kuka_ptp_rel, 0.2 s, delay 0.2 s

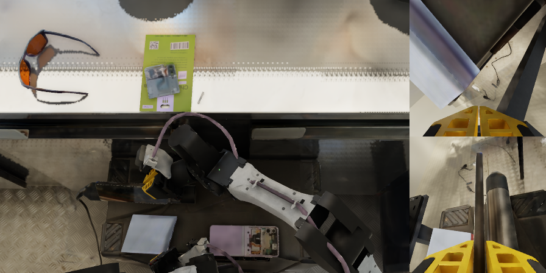R joints 54 128 97 -10 -39 -6, 257 215 119, -17 85 -50, 94 -1 -34, 8. L joints -79 94 44 -68 -22 -29, 88 193 31, 28 52 -81, -74 -42 -52, 0. Camera 32 11 1111, 33 7 -94, 2 -100 -7

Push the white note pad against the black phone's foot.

R: PTP_REL {A1 -0.05, A2 0.35, A3 0.01, A4 0.17, A5 -0.08, A6 -0.27}
R: GRIP(0.0)
L: PTP_REL {A1 0.15, A2 0.21, A3 -0.02, A4 0.01, A5 -0.36, A6 0.07}
